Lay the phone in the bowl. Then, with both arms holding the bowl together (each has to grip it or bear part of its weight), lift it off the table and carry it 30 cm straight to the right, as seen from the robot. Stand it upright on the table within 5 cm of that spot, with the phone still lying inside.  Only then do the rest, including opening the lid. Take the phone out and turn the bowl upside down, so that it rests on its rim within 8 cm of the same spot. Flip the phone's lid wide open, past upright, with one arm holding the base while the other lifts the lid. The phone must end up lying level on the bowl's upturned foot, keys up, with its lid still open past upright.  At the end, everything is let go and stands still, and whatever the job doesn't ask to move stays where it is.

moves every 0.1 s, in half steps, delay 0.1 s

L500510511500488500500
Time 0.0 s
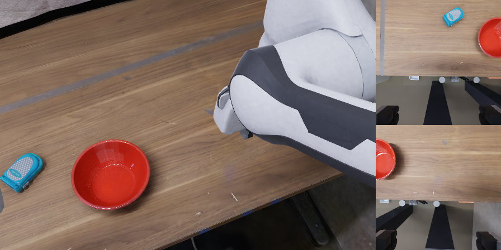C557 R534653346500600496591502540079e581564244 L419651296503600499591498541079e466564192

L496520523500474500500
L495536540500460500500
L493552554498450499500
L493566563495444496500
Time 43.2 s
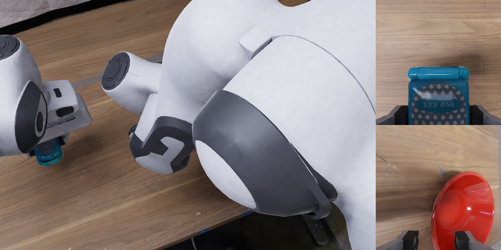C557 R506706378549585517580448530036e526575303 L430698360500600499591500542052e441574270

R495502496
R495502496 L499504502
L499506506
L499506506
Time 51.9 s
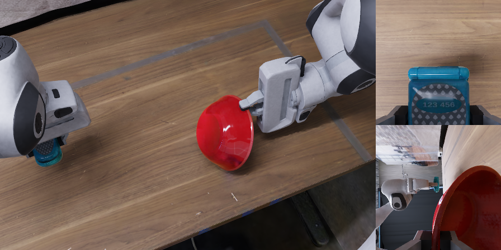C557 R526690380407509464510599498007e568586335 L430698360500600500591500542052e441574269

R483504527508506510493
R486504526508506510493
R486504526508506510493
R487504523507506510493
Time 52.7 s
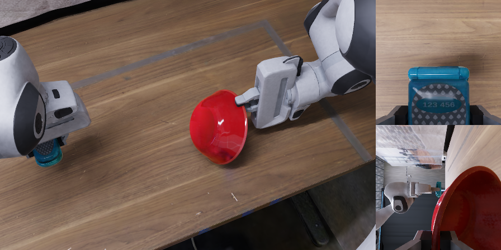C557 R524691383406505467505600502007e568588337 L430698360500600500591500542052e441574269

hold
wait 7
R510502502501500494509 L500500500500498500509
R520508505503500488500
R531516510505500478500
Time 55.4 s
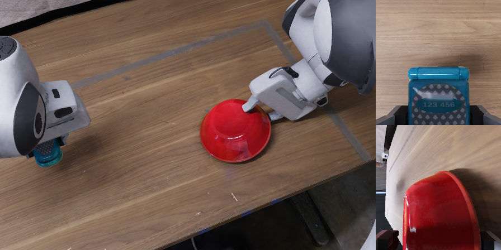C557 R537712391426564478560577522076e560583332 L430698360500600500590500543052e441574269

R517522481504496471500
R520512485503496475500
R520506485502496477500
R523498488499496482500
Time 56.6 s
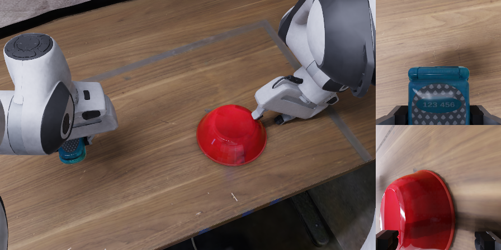C557 R545717391436575482569566531077e558583331 L444698362500600500597500524052e445573270

R511484500523480521500 L573504533498542499500
R505484502525480522500 L578504537498544499500
R503482503526480525500 L582508542498546499500
R501482503524482524500 L579512543497542497500
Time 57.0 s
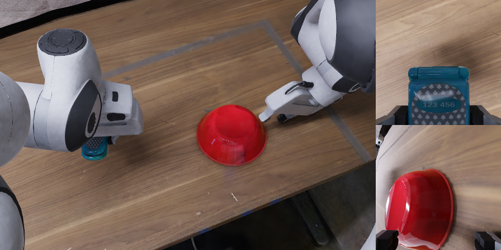C557 R547716391431571484558568545077e562583332 L456696363499600501600501505052e447574270

R500484504526482525500 L582518546497544497500
R502484505528482526500 L586520548497544497500
R502486505527482523500 L580522547497542497500
R504488506527482523500 L583522549497544497500
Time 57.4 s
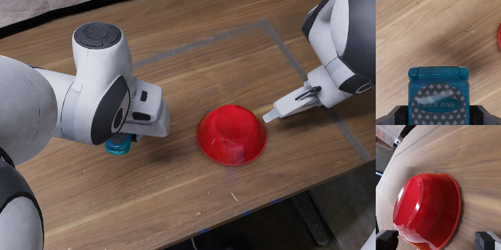C557 R547714391425564485545567559077e565583332 L468695366499600501599502485052e450575272

R504490506526482525500 L587522550497546497500
R501492507524482524500 L581520548497542497500
R501494507524482524500 L585520550497542497500
R503498508526482525500 L590520549497544497500
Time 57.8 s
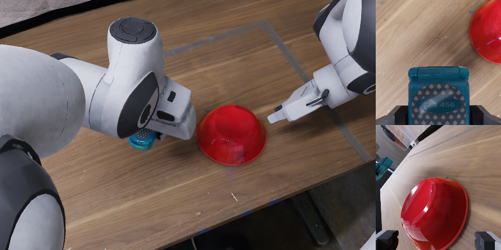C557 R548711391419557486532562571077e568583332 L481696369498600501594502466052e453577275

R503500508524482524500 L583520549497542497500
R503502508524482524500 L587520550495542496500
R503502508526482525500 L591520550495544496500
R503502508524482524500 L585520550495542496500
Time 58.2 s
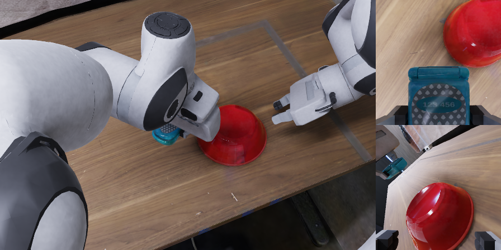C557 R548709391415550486519555581077e571585334 L493696372498600501586502448052e456581279

R504502506524482524500 L589520551497542497500
R506500507526480525500 L591520552497544497500
R506502507524480524500 L585520550497540497500
R506500505524480524500 L587522550496542494500
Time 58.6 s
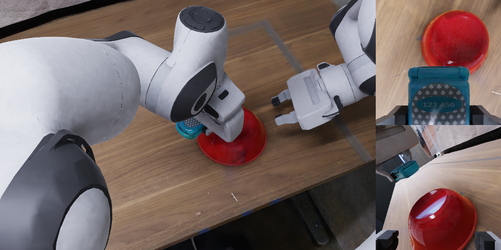C557 R548708391410542485506545589077e574587335 L506696375498600501574502432052e460585282

R507502503523478521500 L583524549496542494500
R508502501521478521500 L575524547496540494500
R509504500516482514500 L555524543495530496500
R511504496514482513500 L545528540495528496500
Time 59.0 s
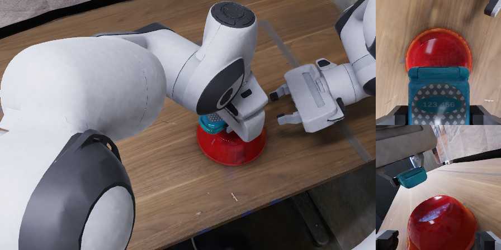C557 R548707392407534483495534594077e576590337 L518696378498600501560502420052e464590286

R511504494514480513500 L537532539497528497500
R511504494514480513500 L534532537498528495500
R511504494512482512500 L531532534496524494500
R511506494510482511500 L527530532496522494500
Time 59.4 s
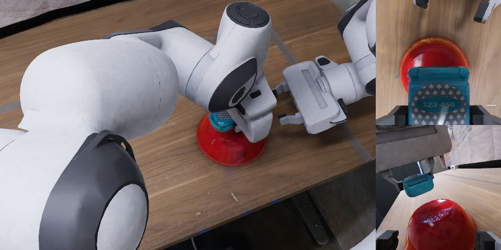C557 R548706393406529481488525596077e578591338 L523698380498600501550502413052e466594288

R511508494507484508500 L522526530495518496500
R511508494509484509500 L518526528495520496500
R511506494513482510500 L516528527497524497500
R511504494516480514500 L516530527498528495500
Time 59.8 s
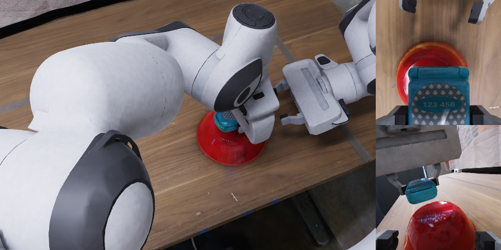C557 R548706393406526479483519597077e579593339 L525700380497600501542502409052e467597290

R511506494512482512500 L514528526496524494500
R511508494506486507500 L511524525496516494500
R512510492503488503500 L508520526496510494500
R510508492499490502500 L506516525498506495500
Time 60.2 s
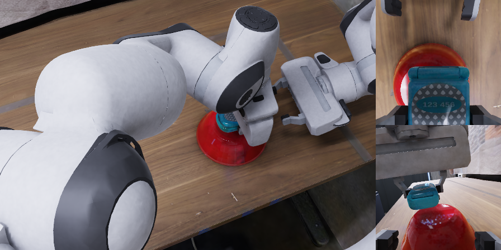C557 R548705393406523476479512597077e581595340 L526702381497600501534502406052e468598291

R510508492500490500500 L507516523498506495500
R510506492500490500500 L505514522498506495500
R509506495500492500500 L506514520498504495500
R505506498 L503510519
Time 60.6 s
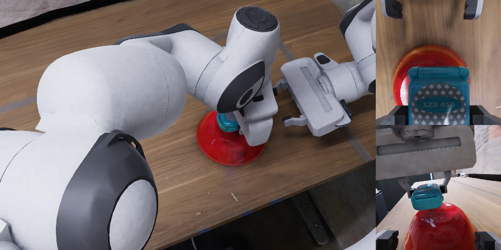C557 R549706392406523474476512596077e581595340 L527703382498600500532501405052e468600292

R503504499 L500504515
L498498510
L499494502
L501492498
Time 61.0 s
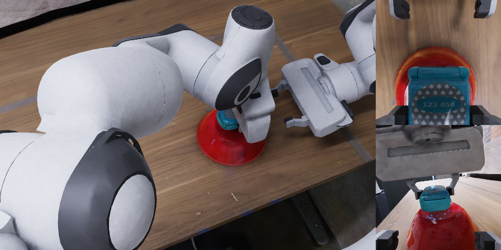C557 R550707392407522472474512596077e582597341 L527705384500600500532500405052e467603294

L501494494
L501496494
L498498495
L496498494
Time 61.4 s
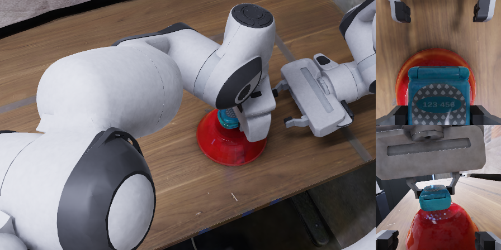C557 R549707392407522472474512596077e582597341 L527704384501600500531500405052e467603294

L496498494
L496498494
L496498494
L496498494
R486498498503498503500 L495504496
R470500498506496505500 L493508497
R448504494509494509500 L489514500
R436506491511492509500 L488518503
R437512489509494509500 L489520506
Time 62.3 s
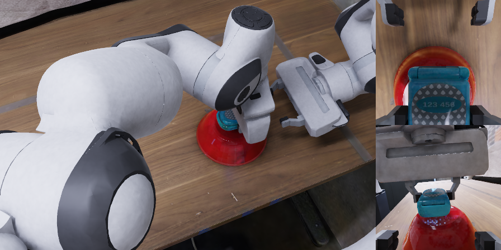C557 R546706392407520470471508595077e581597341 L527705384500600499531499405052e467603294

R444516488509496509500 L490522507
R454520486508498506500 L494524508501498498500
R462520487506500505500 L498524510
R473518492505504502500 L500522509
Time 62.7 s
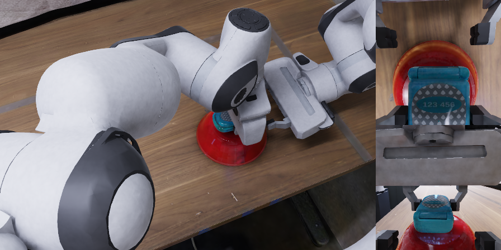C557 R538706390408518465465502594077e579598342 L524707384498600499532499405052e467603294

R476516494504506502500 L502522510
R476516494502506501500 L504520511
R474514495500508500500 L504520511
R472514494500508500500 L504520511
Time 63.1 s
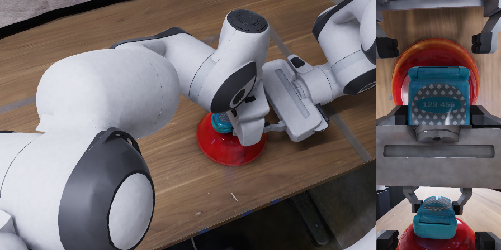C557 R536707389408517464464500593077e579598342 L524707384498600498532499405052e467604294

R474514495500508500500 L506518511
R473514497500508500500 L506518511
R478514499500510500500 L506516511
R482512501500510500500 L506516511
